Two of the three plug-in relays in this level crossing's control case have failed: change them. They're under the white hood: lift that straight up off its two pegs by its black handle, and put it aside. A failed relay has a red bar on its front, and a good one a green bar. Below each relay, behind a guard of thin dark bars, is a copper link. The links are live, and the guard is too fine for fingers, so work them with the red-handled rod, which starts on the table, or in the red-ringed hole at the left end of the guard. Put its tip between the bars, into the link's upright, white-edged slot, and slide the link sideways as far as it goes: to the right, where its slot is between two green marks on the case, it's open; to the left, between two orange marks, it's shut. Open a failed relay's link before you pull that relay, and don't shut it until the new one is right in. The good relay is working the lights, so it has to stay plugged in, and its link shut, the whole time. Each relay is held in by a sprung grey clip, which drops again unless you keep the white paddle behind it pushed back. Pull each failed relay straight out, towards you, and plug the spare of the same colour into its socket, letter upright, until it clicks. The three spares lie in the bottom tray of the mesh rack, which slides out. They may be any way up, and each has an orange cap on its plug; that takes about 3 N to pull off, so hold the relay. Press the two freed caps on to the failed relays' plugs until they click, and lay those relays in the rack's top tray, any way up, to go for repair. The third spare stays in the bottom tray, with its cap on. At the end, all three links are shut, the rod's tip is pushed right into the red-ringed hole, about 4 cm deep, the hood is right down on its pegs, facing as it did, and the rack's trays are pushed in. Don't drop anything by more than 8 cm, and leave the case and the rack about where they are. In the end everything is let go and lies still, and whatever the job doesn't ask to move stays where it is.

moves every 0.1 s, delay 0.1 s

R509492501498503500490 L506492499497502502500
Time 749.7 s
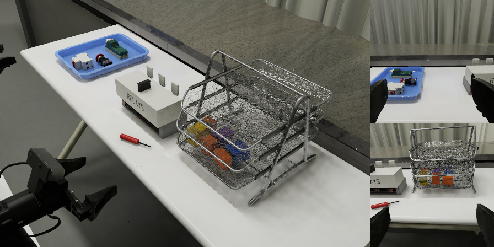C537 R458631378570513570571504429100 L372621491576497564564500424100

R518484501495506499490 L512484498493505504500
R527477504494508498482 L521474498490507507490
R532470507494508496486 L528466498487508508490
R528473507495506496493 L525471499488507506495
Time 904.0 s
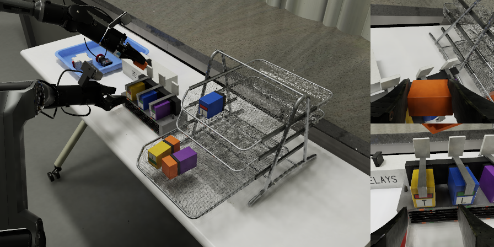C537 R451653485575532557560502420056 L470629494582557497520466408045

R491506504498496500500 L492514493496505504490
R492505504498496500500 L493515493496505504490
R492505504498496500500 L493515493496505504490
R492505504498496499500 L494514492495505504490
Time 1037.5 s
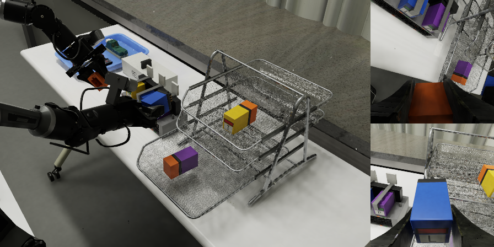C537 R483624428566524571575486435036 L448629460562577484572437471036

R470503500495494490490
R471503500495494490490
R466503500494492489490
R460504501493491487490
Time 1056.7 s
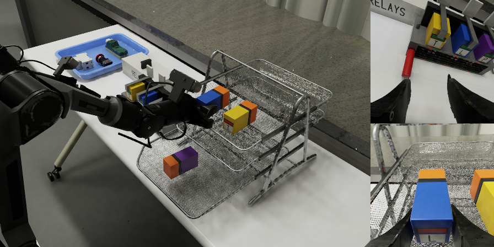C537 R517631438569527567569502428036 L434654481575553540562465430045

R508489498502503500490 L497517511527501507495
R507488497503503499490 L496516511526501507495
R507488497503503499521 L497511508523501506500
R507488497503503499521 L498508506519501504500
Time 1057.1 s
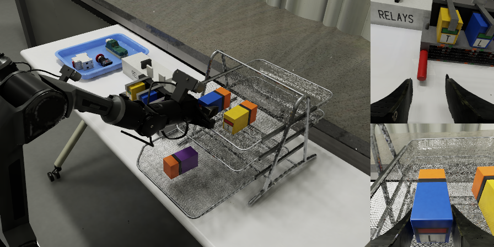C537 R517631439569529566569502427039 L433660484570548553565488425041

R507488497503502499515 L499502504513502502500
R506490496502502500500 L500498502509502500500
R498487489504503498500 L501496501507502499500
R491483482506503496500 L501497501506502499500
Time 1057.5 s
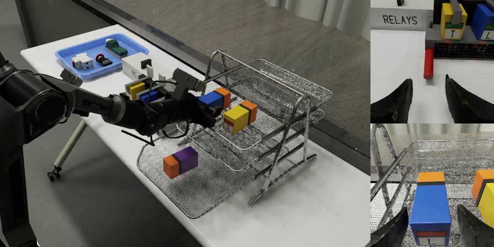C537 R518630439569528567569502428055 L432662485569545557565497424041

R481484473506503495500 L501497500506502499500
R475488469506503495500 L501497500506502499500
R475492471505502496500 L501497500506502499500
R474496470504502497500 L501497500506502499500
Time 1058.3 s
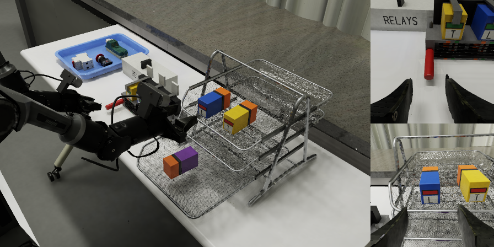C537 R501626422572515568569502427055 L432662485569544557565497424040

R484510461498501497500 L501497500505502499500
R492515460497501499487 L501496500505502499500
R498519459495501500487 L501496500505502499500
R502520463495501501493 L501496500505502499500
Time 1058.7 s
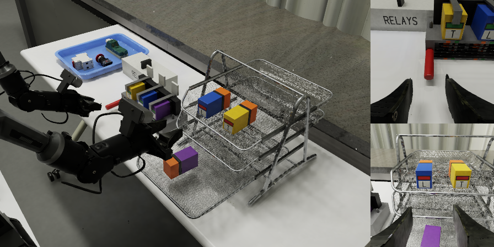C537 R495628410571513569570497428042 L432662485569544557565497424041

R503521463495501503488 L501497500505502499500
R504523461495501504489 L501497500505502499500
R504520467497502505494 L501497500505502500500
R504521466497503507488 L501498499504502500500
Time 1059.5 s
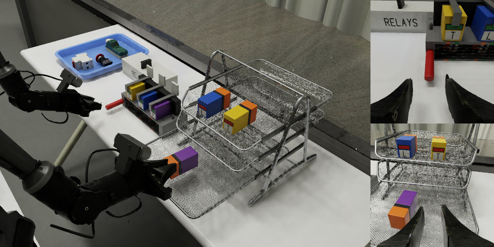C537 R494636389569522569572492431015 L432662486569544558565498424040

R506519472500507509500 L500498499503502499500
R506519475500507509500 L500498499503502499500
R506516480500506508500 L500499499503502500500
R506516482501506508494 L500499499503502500500
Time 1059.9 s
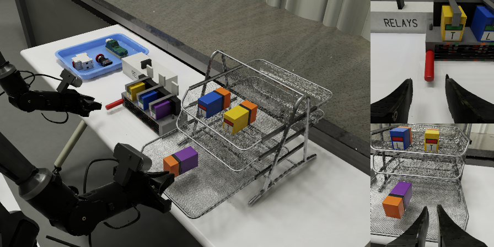C537 R494638383568526568572493431007 L432662486569543558565499424041

R507515483502507508493 L500499499503502500500
R508514482502508508500 L500499499503502500500
R508515482502508508500 L500499499503502500500
R508515482502508508500 L500499500503502499500
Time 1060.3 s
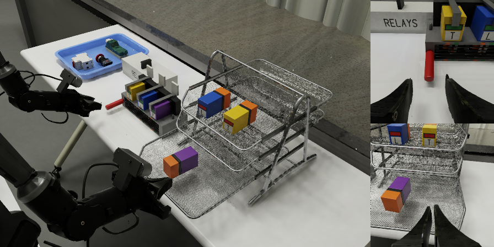C537 R493640381568528568572494431000 L432662486569543558565499424040

R508514482502507508500 L500499500503501499500
R508513485502507507500 L500499500503501500500
R509511488502507506500
R510509489503507505500
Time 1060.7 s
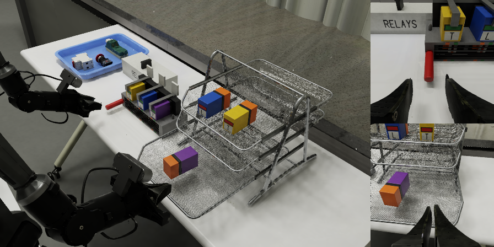C537 R493641378567531568572495431000 L432662486569543558564499423040

R510509489503508505500
R510509490503508505500
R510509490502508505500
R510509490502508505500
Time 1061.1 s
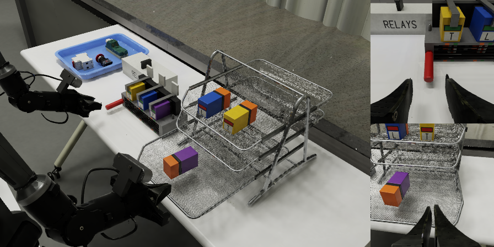C537 R493641378567530568572496431000 L432661486570542558564500423040

R510509489502508505500
R510509489502508505500
R510509489502508505500
R510509490502508505500
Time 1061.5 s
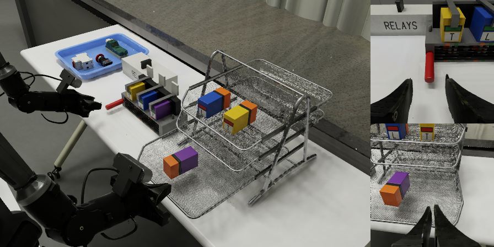C537 R493641378567530568572496431000 L432661486570542558564500423040

R510509490502508505500
R510509490502508505500
R510509489502508505500
R510509489502508505500
R510509489502508505500
R510509490502508505500
R510509490502508505500
R510509490502508505500
R510509489502508505500
R510509489502508505500
R510509489502508505500
R510509490502508505500
R510509490502508505500
R510509490502508505500
R510509489502508505500
R510509489502508505500
R510509489502508505500
R510509490502508505500
R510509490502508505500
R510509490502508505500
R510509489502508505500
R510509489502508505500
R509509490502507505500
R508508491502506505500
R508508491502506504500
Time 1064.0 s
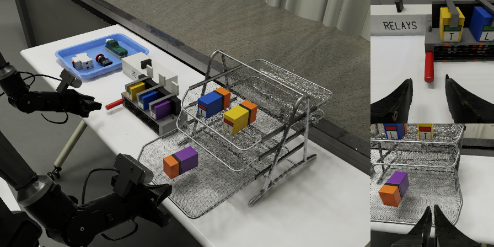C537 R493642378567531568572497430000 L432661486570542558564501423040

R508507491501506504500
R508506491501506503500
R508506491501506503500
R508506491501506503500
R508506491501506503500
R508506491501506503500
R508506491501506503500
R508506491501506503500
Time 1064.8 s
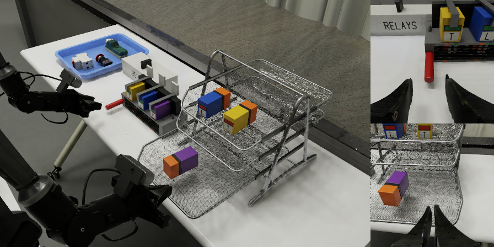C537 R493642378567531567571498430000 L432661486570542558564501423040

R507505492500505502500
R505504494500504502500
R503502497
R502501498
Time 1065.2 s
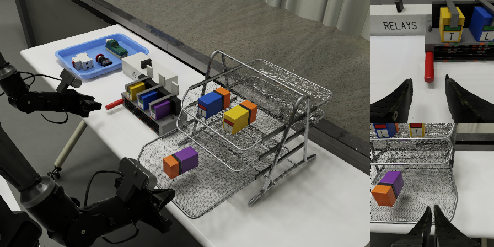C537 R495643376569532565568500427000 L432661486570542558564501423040

hold
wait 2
R500513499498500502500 L506505505
R499524500495500505500 L511510510500501499500
R498536500493499506500 L517513514
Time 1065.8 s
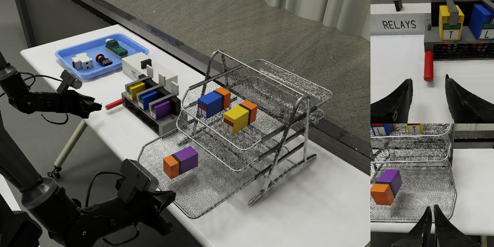C537 R495645375569534564567501426000 L433663486570542558563502422040

R495543501491499508500 L521513517499500497500
R494533501493499506500 L516507513499500497500
R495531503493498505500 L516503512499500497500
R496534506493497506500 L517500513499499497500
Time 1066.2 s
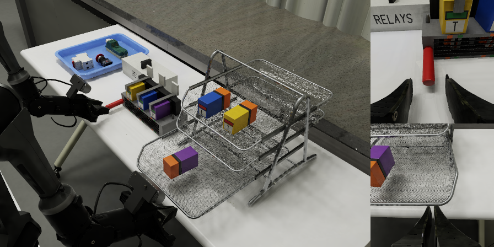C537 R496657375567544560567501425000 L437669490571543557562503421040

R503528513495497504500 L518498514499499496500
R511517518497497501500 L516498514499499497500
R522503525498498498500 L511497509498499498500
R528496529499498497500 L507496505498499498500
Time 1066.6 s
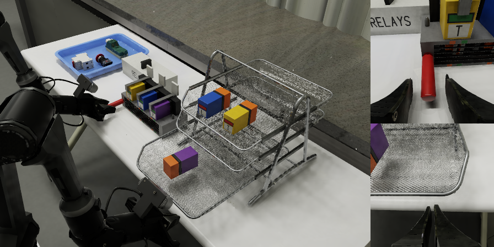C537 R498666378564551558567502426000 L441670493571541557561502421040

R521494523499498497500 L504496503
R521494524500498498500 L504495502
R524493527500498498500 L504495502499498498500
R521493523500498498500 L503494503499498498500
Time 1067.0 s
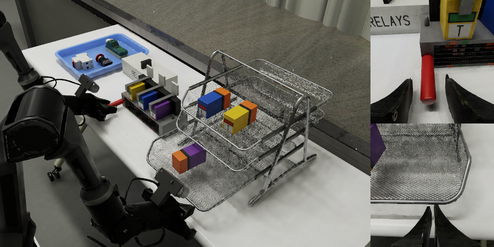C537 R507666385564550558567500426000 L442670494571542556561502421040

R522491525501498498500 L503494503498498498460
R524490528501497498500 L503494503498498498460
R520490523501498498500 L503494503498498498476
R518490521500498497500 L504494501499499498485
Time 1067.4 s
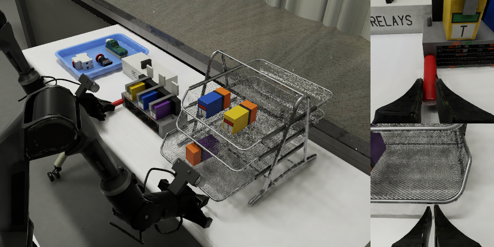C537 R515666393564550558567500426000 L442671495571542557562502422015

R517489521500498497500 L504494501499499498486
R512488516500498497500 L504494501499499498486
R506487511501498497500 L504494501
R501487507501497497500 L495496495
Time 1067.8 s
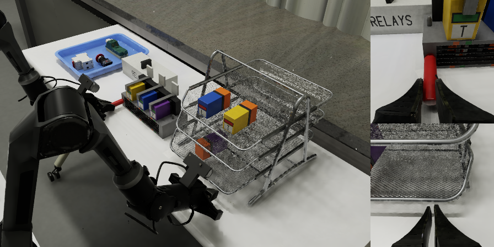C537 R520667397564551558567500426000 L442671495571542557562502422015

R500487506501497496500 L487498488
R500486506501497496500 L478501482
R500485506500497496500 L472502478498499499490
R500485506500497496500 L470503477
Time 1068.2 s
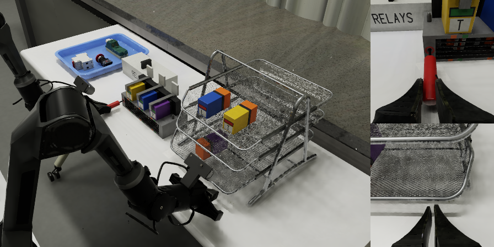C537 R520667397564551557566501425000 L438671491571541557562502422015

R500485506500497496500 L469504477
R500484506501497495500 L485502471498499501490
R500484506501497495500 L500497468497498501490
R500484506501497495500 L507494474498498501490
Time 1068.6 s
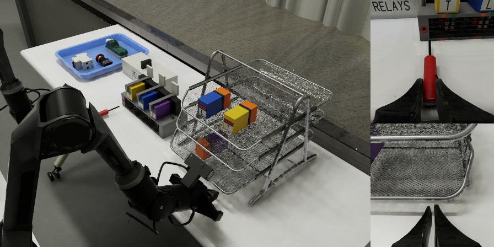C537 R520668397564552557566501425000 L431673481571543556561501421015

R500483506501497495500 L513494473497498502490
R500483506501497495500 L518495472497498502490
R500484506501497495500 L522495469496499503490
R500484506501497495500 L514496478497499502490
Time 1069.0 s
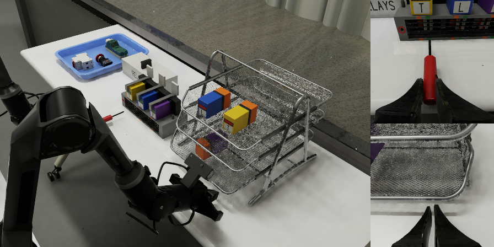C537 R520668397564552557566501425000 L437671472570545556562500422015

R500484506501497495500 L513499481498500503490
R500483506501497495500 L513500483498500503490
R500483506501497495500 L515500482498501503490
R500484506501497495500 L513501483498501503490
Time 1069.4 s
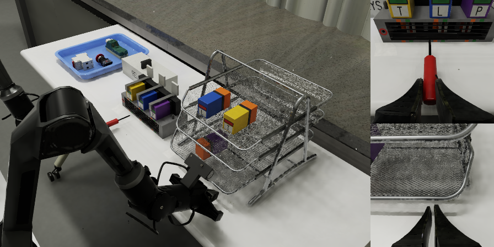C537 R520668397564552557566501425000 L443669465569547555563499422015

R500485506501497496500 L510502486498501503490
R500485506501497496500 L506502490
R500485506501497496500 L506502496
R500485506501497496500 L507502499
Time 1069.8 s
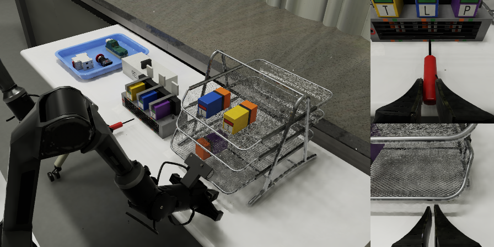C537 R520667397564552557566501425000 L446669462567549555564499423015

R500485506501497496500 L508502501
R500488505501498496500 L508502503
R500489504501498497500 L508501504
R500490504501498497500 L508501504
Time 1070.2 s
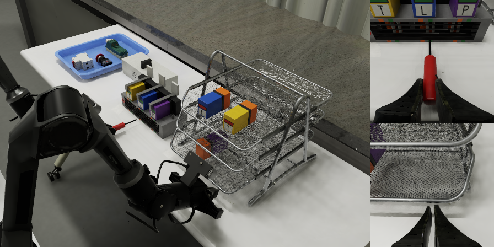C537 R520666398564551558567500426000 L448670462567550555564499423015

R500490503501498497500 L507500501
R500490503501499497500 L505500499
R501490503501499497500 L503499498
R500490503501498497500 L503499498
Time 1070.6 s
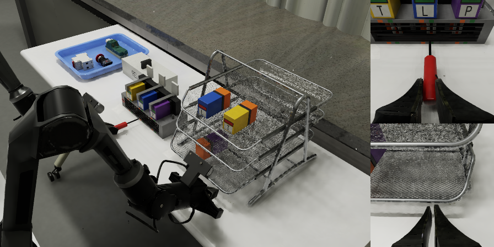C537 R520666398564551558567500426000 L449670463567550555564499423015

R500490503501498497500 L503499498
R500490503501498497500 L503499498
R501490503501499497500 L503499498
R501490503501499497500 L503499498
R500490503501499497500 L502499498
R500490503501499497500 L502499498
R500490503501499497500
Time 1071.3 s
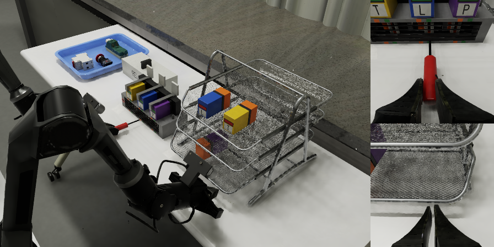C537 R520666398564551558567500426000 L449671463567551554563500422015

R500490503501499497500
R500491503501499497500
R500493502
R500496502
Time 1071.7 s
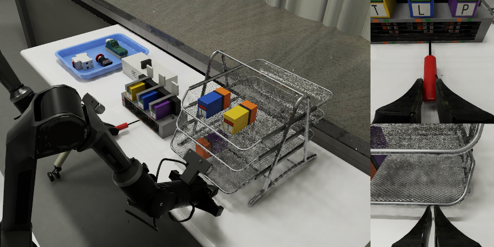C537 R520665399564550559568500426000 L449671463567551554563500422015

R500497501
R500497501
R500497501
R500497501
R500497501
R500497501
R500498501
hold
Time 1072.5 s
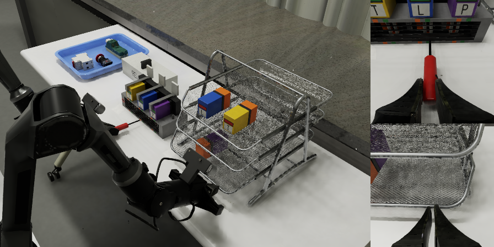C537 R520664399564549559568500426000 L450671463568551554562500422015

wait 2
L501499503
L504498505
L505498506
L506497506
L504498504
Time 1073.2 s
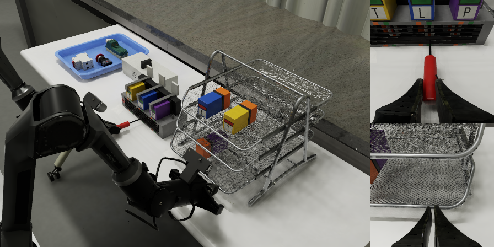C537 R520664399564549559568500427000 L451670464568551554563499422015

L504499504
L505499504
L505499505
L505499506
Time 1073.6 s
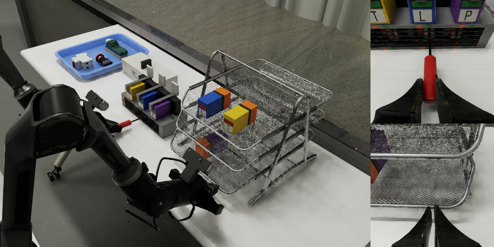C537 R520664399564549559568500427000 L452670465568551553562499422015

L505498506
L504497505
L502497504
L502497503
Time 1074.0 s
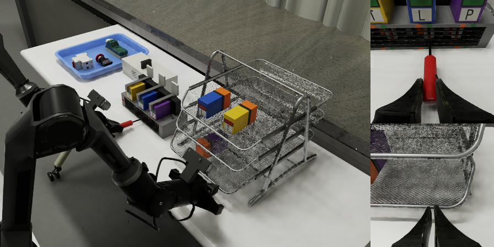C537 R520664399564549559568500427000 L452670466567552552562499421015

L502497503
L502497503
L502496503
L502497503
L502497503
L502497503
L502497503
L501497503
L501497502
L501497501
L500497502
L500496501
L500497501
L500497501
L500497501
L500497501
L500497501
L500497501
L500497501
L500497501
L500497501
L503497503
L505498505
L507498506
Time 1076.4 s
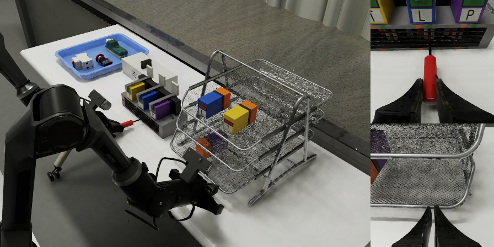C537 R520664399564549559568500427000 L453671466567552553562499422015

L508498507501499499490
L508498507
L508497506
L506497504
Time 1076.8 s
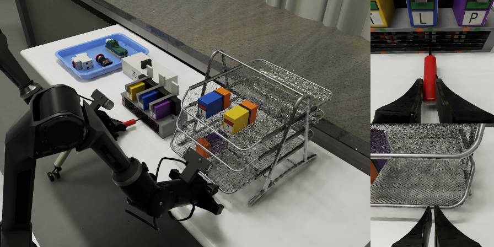C537 R520664399564549559568500427000 L455671468567551554563500422015

L505497502
L504497502
L503497502
L503497502
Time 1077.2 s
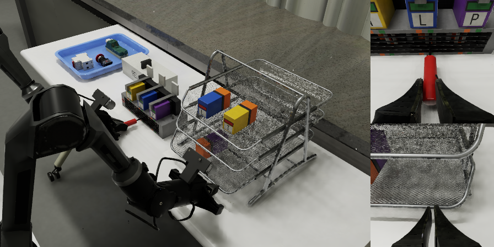C537 R520664399564549559568500427000 L455671468567551554563500422015

L503497502
L503497501
L503497501
L503497501
L503497501
L502497501
L502497501
L501498501
L501498500
L501498500
L501498500
L501498500
L501498500
L501498500
L501498500
L501498500
L501498500
L501498500
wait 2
R502500502
R504501503
R505501503
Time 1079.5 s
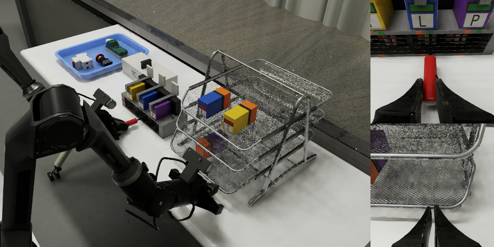C537 R520664399564548559568499427000 L456671469567551554563500422015

R507502504
R507505504
R506506503
R506507502499501503500
